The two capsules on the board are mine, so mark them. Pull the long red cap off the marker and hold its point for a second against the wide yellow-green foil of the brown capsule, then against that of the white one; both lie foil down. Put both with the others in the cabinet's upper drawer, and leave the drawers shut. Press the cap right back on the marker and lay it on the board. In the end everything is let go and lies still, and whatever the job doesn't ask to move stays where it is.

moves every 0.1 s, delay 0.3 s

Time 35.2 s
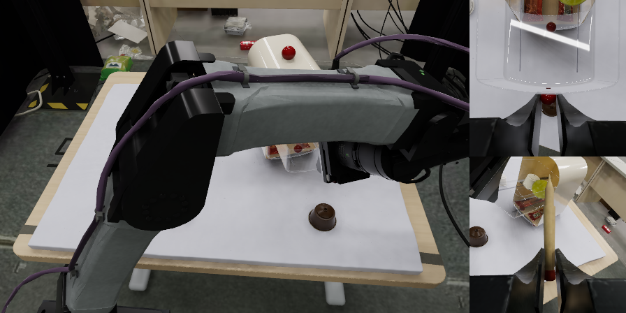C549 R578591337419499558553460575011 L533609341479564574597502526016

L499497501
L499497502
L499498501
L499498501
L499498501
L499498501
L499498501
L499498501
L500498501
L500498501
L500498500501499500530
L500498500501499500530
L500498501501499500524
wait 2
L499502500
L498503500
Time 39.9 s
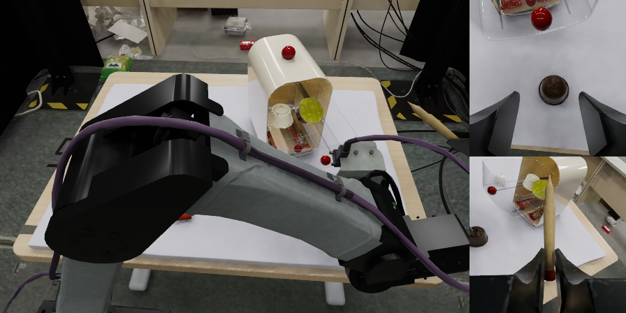C549 R578591337419499558553460575011 L535621328500542591600500500069

L506519510
L505525510
L502531512499499503500
L500535512499499504500
L500533511499499504500
L500529509498499504500
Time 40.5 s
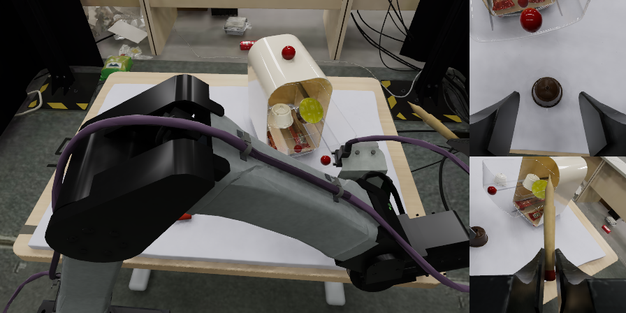C549 R578591337419499558553460575011 L537623329502541591600497499069

L501526508498499503500
L500527507498499503500
L499528507498499503500
L498529507498499504500
L497528507498499504500
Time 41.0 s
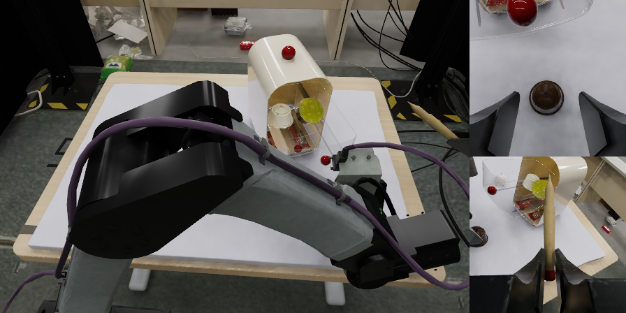C549 R578591337419499558553460575011 L538628332501540592600498500069

L497525505498500504500
L497522504498500504500
L498520503498500504500
L498518503498499503500
L497519503497499503500
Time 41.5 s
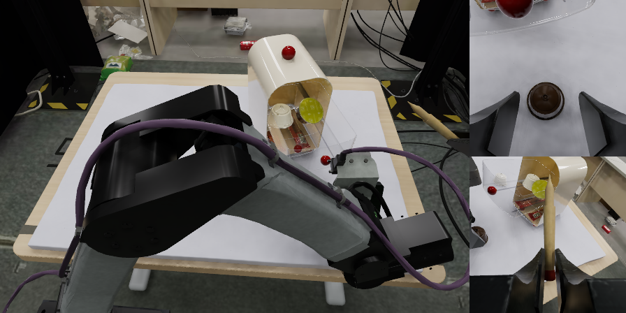C549 R578591337419499558553460575011 L537631333501540592600498499069

L497519503497499503500
L498516502498499503500
L499511501
L502505499
L503501499
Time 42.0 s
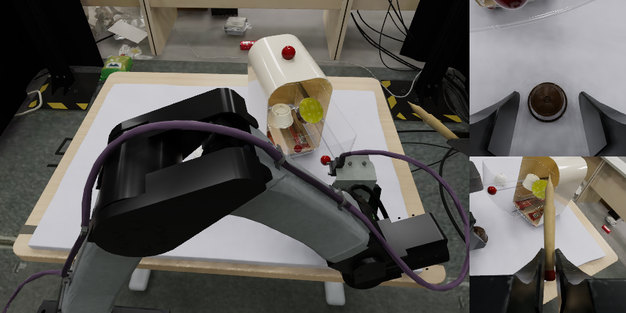C549 R578591337419499558553460575011 L536635334499540592600502500069

L503500499
L502500499
L502499500
L502499500
L502499500
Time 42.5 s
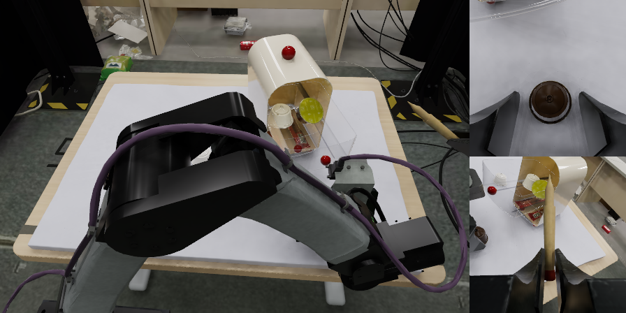C549 R578591337419499558553460575011 L536636334499541591600502500069

L502498501
L502498500
L501499500
L501499500
hold
hold
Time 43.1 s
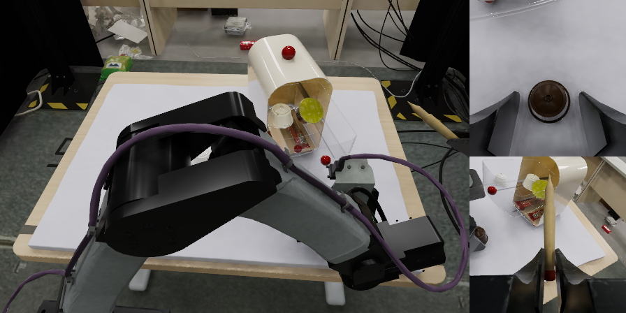C549 R578591337419499558553460575011 L537636334499541591600501500069

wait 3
L500500500500500500462
L500500500500500500462
L500500500500500500477
L500500500500500500489
L500500500500500500488
L500500500500500500488
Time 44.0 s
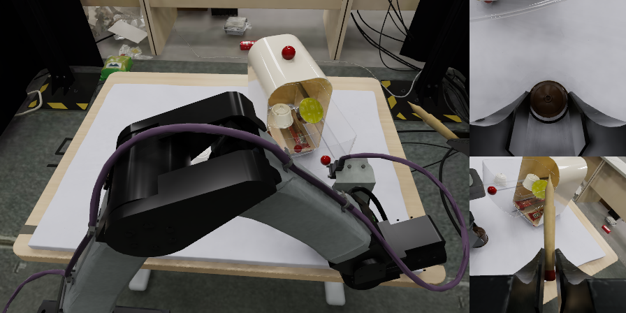C549 R578591337419499558553460575011 L537636334499541591600501500044

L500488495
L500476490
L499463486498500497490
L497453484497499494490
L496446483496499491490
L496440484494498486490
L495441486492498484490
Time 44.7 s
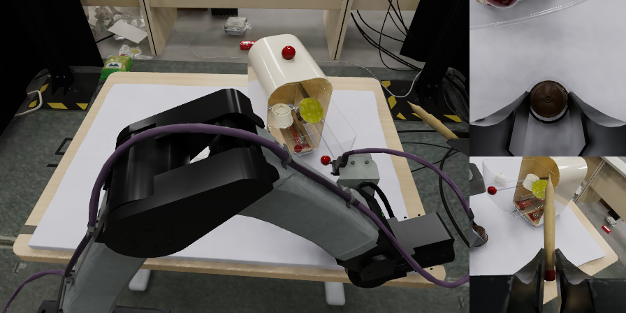C549 R578591337419499558553460575011 L538631332499543590600499502044

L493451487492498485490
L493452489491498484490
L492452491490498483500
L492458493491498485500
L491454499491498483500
